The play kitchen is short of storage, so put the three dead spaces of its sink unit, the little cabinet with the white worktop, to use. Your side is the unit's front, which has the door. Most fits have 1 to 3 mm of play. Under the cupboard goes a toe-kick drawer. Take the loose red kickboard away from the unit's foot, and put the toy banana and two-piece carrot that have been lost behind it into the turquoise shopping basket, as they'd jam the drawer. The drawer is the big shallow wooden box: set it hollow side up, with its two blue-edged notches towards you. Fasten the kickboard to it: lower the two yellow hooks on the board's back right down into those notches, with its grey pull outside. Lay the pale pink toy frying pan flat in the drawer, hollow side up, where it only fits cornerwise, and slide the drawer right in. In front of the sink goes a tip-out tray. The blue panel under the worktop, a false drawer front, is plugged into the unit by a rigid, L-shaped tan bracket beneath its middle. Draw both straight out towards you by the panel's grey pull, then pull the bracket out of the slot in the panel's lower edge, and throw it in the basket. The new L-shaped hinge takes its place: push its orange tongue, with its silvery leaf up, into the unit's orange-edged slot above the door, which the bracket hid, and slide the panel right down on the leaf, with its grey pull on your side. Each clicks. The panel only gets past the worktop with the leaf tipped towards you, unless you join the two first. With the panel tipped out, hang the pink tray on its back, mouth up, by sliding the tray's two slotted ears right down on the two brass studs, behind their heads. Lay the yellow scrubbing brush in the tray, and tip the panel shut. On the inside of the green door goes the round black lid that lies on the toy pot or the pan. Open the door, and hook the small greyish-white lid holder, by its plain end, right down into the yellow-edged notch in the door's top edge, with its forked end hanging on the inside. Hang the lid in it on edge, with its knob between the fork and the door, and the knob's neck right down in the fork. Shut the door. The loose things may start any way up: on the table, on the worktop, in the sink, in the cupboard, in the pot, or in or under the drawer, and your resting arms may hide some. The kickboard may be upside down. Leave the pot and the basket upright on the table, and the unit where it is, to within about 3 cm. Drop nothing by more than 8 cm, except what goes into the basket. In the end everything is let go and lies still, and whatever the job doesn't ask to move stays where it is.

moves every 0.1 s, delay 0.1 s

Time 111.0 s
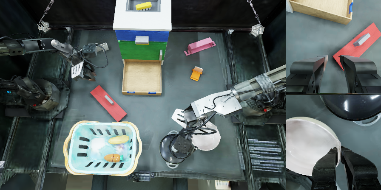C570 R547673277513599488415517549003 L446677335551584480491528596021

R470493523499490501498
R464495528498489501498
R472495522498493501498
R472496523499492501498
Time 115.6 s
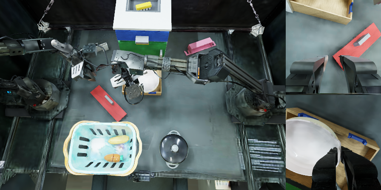C570 R491680328525596493409521465003 L446677335551584480491528596021

R499493499
R498493499
R498493499
R498493499
R498494500
R498494500
R498493500
R498493500
R498493500
R498493500
R498493500
R498495500
R498496499
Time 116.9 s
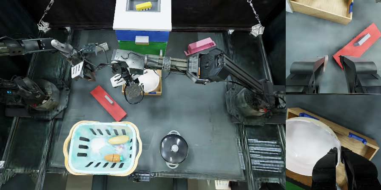C570 R491679328525597493409521465003 L446677335551584480491528596021

R499498499
R499498499
R499498499
R499498499
hold
R500496499500499502498
R500495498500497505498
R500497501499497505498
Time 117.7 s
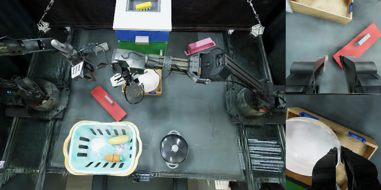C570 R491678328523597493409519465003 L446677335551584480491528596021

R500501504498497504498
R501508509
R502511514498500500498
R502514513500501501498
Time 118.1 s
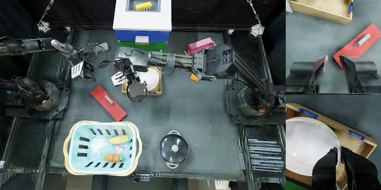C570 R491679329519598492409514461003 L446677335551584480491528596021

R503516511502501502498
R502512506503500502498
R502509502504499503498
R501509501504499504498
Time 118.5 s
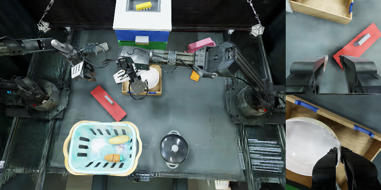C570 R492683333516598494408513463003 L446677335551584480491528596021

R501507500503500503498
R501507498504499503498
R502509498505500503498
R501507496504500503498
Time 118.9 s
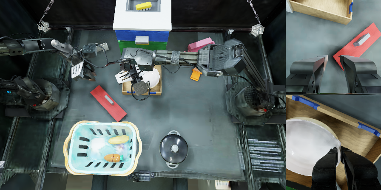C570 R492685335512599498408510463003 L446677335551584480491528596021

R500508494504499503498
R501508494504499504498
R501508494504499503498
R500505494502499502498
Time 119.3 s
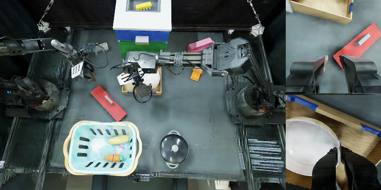C570 R493687335507600502407508463003 L446677335551584480491528596021

R500503495
R500503495
R500502495
R501502495
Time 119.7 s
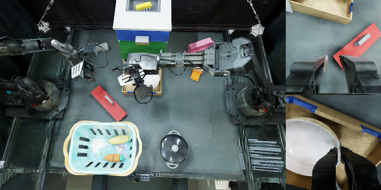C570 R493688334506600503407507463003 L446677335551584480491528596021

R500502495
R500502495
R500502495
R500502495
R500502495
R500502495
R500502495
R500502496
R500502497
R500502498
R501502499
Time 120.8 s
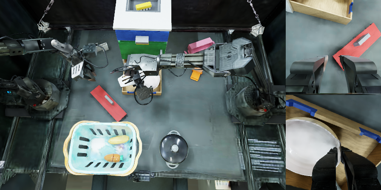C570 R493688333506600504407507463003 L446677335551584480491528596021

R501502499
hold
hold
hold
R499501500500500500514
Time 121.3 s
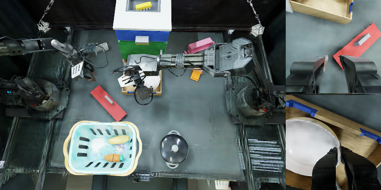C570 R493688333506600504407507463003 L446677335551584480491528596021

R499501500500500500512
R498492500500500500508
R498483499
R495475499
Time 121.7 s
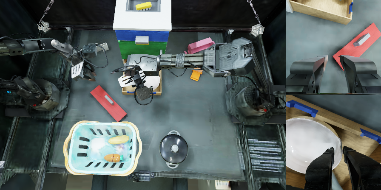C570 R493687333507600504407508463014 L446677335551584480491528596021

R494473498
R495481499
R496490499
R497495500
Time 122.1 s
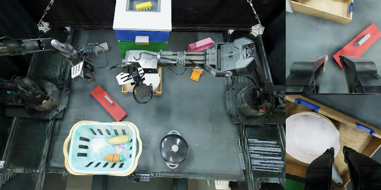C570 R492681333507600504407508463014 L446677335551584480491528596021

R497496500
R497496500
R497496500
R497496500
R497496500
R498497500
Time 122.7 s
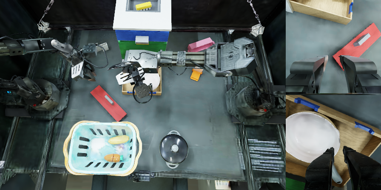C570 R492680333507600504407508463014 L446677335551584480491528596021

R499498500
hold
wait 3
R501501496500507500500
R503502492500515501500
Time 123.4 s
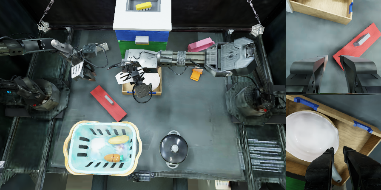C570 R492680333507600504407507464014 L446677335551584480491528596021

R504503488500520501500
R506504487500521501500
R507506486499520500500
R507506486499521500500
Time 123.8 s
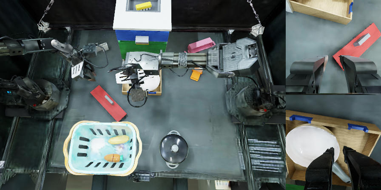C570 R493680329505600503401505488014 L446677335551584480491528596021

R507506487499521500495
R508506487499521501495
R508506487499521501500
R508506486500521501500
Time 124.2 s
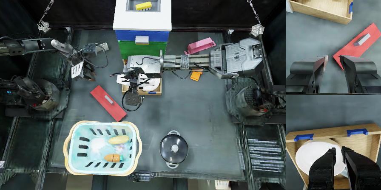C570 R494680325504600501401503516009 L446677335551584480491528596021

R507506487500521500500
R507506486499521500500
R508506487499521501500
R508506487499521501500
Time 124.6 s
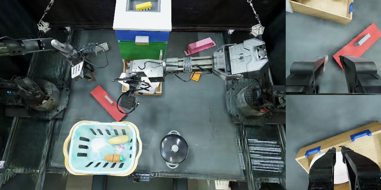C570 R496681321502600501409502542008 L446677335551584480491528596021

R508506487499521501500
R507506486499521501500
R506514489499518500492
R505523492500515500492
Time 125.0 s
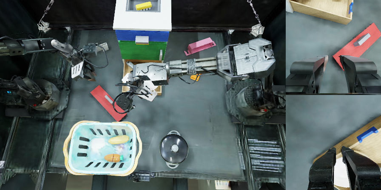C570 R498682316500600500424500565005 L446677335551584480491528596021

R505526500500508500500
R505529506500503499500
R505523512
R506520517500501497500
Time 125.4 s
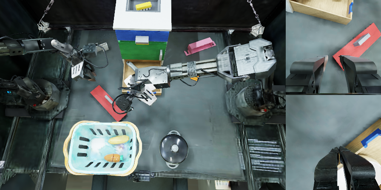C570 R498686315497600500430498572000 L446677335551584480491528596021

R507517522500501497500
R507516525500501497500
R507515527500501496500
R507514528500501496500
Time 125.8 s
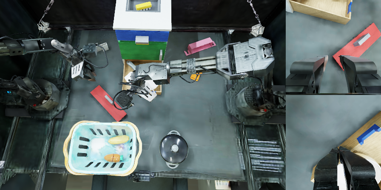C570 R498687320497600500430498571000 L446677335551584480491528596021

R506514528500502497500
R504513521500502498500
R503512518
R503512516
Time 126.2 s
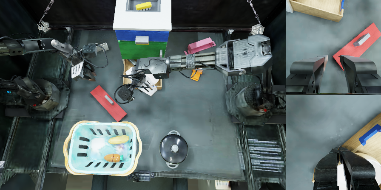C570 R499688326498600500430498572000 L446677335551584480491528596021

R503512518
R503512519
R503512519500501497500
R504511518
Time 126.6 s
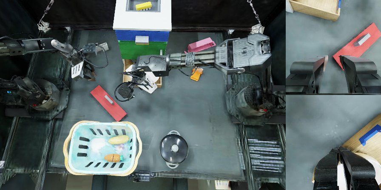C570 R499688329498600500430498571000 L446677335551584480491528596021

R504512516500501497500
R504512513
R504512511
R504512509
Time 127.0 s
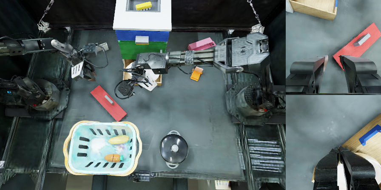C570 R499688331498600500430499571000 L446677335551584480491528596021

R504512509
R504512509
R504512509
R504512509
R504512509
R504512509
R504512509
R504512509
R504512509
R504512509
R503509507
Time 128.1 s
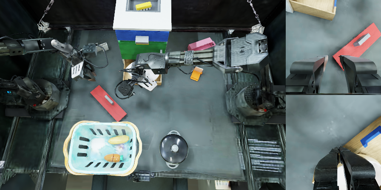C570 R499689331499600500430499571000 L446677335551584480491528596021

R503508506
R502507506
R502507505
R503507505
R503507505
R503507505
R502507505
R503507505
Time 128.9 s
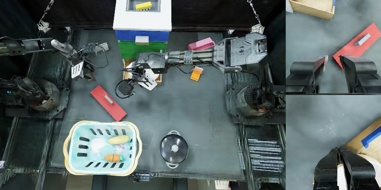C570 R500689332499600500430499572000 L446677335551584480491528596021

R502506504
R502505503
R502505502
R502505503
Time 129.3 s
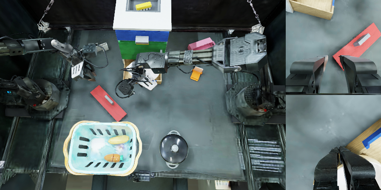C570 R500690332500600500430500572000 L446677335551584480491528596021

R501504502
R500502502
R501502502
hold
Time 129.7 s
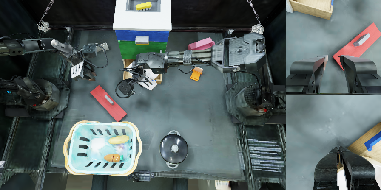C570 R500691333500600500431500572000 L446677335551584480491528596021

hold
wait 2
R499494495 L496492504499502502500
R499488488 L492484508499504503500
R499479487 L488477513499504504500
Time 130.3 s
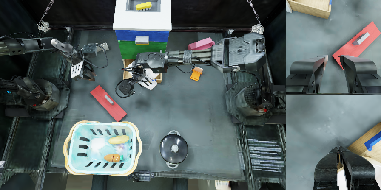C570 R500691333501600500431501572000 L445676335549584478493529596021

R497472486 L486474516500504505500
R492473484499507501514 L486476516500505505500
R489478483497514500507 L487478515500505504500
R488485482496518498507 L491485511500502503500
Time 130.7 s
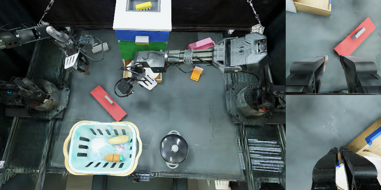C570 R500686331503600499436502577006 L440668339543587474498530596021

R489492483495519497500 L496492506
R489495483494520496508 L499497503
R489495482494521496506 L500498503
R489494483494520496508 L501498503
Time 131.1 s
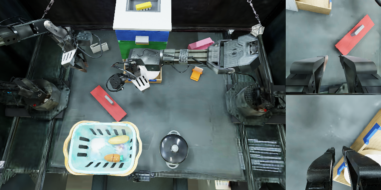C570 R497683327505600493458509590013 L439666340540587473499530595021

R489494484494520496506 L501498503
R489493485494521496509 L501498503
R489493485494521496506 L501498502
R490493487495521496508 L501498502
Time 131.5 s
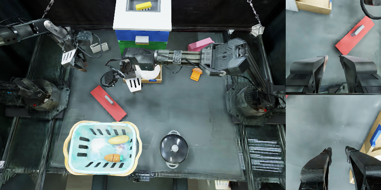C570 R494682323508598485484517597024 L439666340540587473499530596021

R490493487495521496506 L501498502
R490493487494521496509 L501498502
R489493487494521496506 L501498502
R489493488494521496509 L501498502
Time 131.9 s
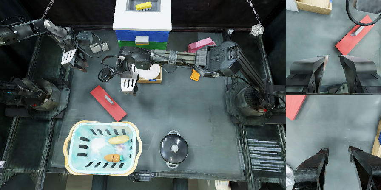C570 R490681319508597477513522597034 L439666340540588473499530596021

R489493488494521496506 L500499502
R489492487494521496508 L500499502
R489492488494521497506 L500499502
R489492488494521497507 L500499502
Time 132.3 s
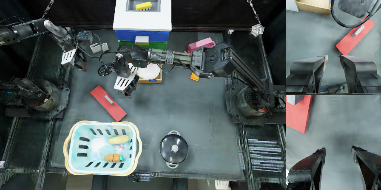C570 R487680316507595468540526588044 L439666340541587473499530596021

R489492488495521497500 L500499502
R489493489495521497505 L500499502
R488493490494521497500
R488494491494521497500
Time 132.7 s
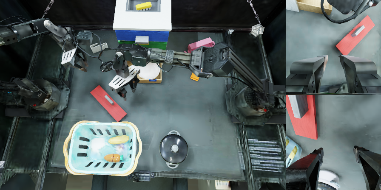C570 R484679313502592462564528572051 L439666341541587474498529596021

R489495491494521496500
R489494492494521496505
R489495493494521496505
R490497493494521496506
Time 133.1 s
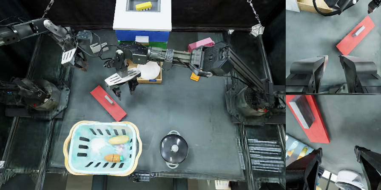C570 R479678312496590456582528550055 L439665341541587474498529596021

R491497495495521496500
R491496496495521496505
R490491496494521497500
R490488497494521497500
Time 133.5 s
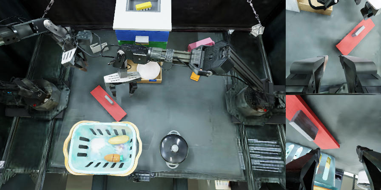C570 R476681311490588453594524524061 L439665341541587474498529596021

R489486498495522498500
R489485500495522498500
R488484499495521498500
R489484500495521498500
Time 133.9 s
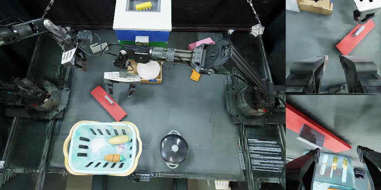C570 R472681312482586452598518495062 L439665341541587474498529596021

R489485500495521498500
R489484500496522498500
R490485500496521498500
R489485500495521498500
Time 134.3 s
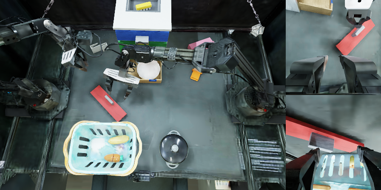C570 R469681313473584453594512468062 L439665341541587474498529596021

R490486499495521498500
R493485498497513499500
R493485497497512500500
R492486496497514499500
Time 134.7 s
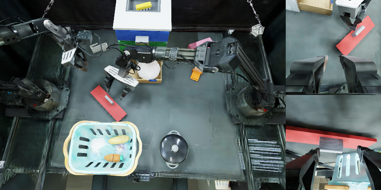C570 R466681315467583456584505447062 L439665341541587474498529596021

R493485496497513500500
R494488495497512499500
R494490494497513498500
R496490493498509499500
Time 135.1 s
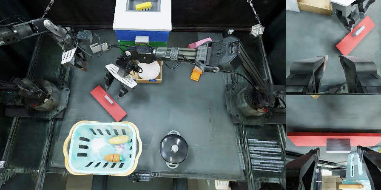C570 R463682317462583459573500432062 L439665341541587474498529596021

R498489491
R499486489
R499485489
R499485489
